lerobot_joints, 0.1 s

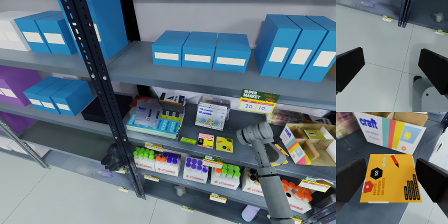R joints 158 -95 -96 -74 -51 95 63, 697 -452 66, 28 -74 -62, -94 -35 0, 77. L joints -87 -89 102 -101 14 45 -17, 417 406 -278, 43 0 -90, -1 -100 -1, 88. Base. Camera 260 2 679, 74 4 -67, 3 -100 -2
{"right_j1.pos": 158.0, "right_j2.pos": -95.1, "right_j3.pos": -95.6, "right_j4.pos": -73.8, "right_j5.pos": -50.6, "right_j6.pos": 94.7, "right_j7.pos": 63.4, "right_grip.pos": 88, "left_j1.pos": -87.0, "left_j2.pos": -89.0, "left_j3.pos": 102.4, "left_j4.pos": -100.8, "left_j5.pos": 14.1, "left_j6.pos": 45.2, "left_j7.pos": -17.1, "left_grip.pos": 100, "forward.pos": 0.0, "left.pos": 0.0, "turn_left.pos": 0.0}

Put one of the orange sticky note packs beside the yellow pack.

{"right_j1.pos": 158.0, "right_j2.pos": -95.1, "right_j3.pos": -95.5, "right_j4.pos": -74.4, "right_j5.pos": -50.3, "right_j6.pos": 94.6, "right_j7.pos": 62.7, "right_grip.pos": 82, "left_j1.pos": -87.0, "left_j2.pos": -89.0, "left_j3.pos": 102.4, "left_j4.pos": -100.8, "left_j5.pos": 14.1, "left_j6.pos": 45.2, "left_j7.pos": -17.1, "left_grip.pos": 100, "forward.pos": 0.0, "left.pos": 0.0, "turn_left.pos": 0.0}
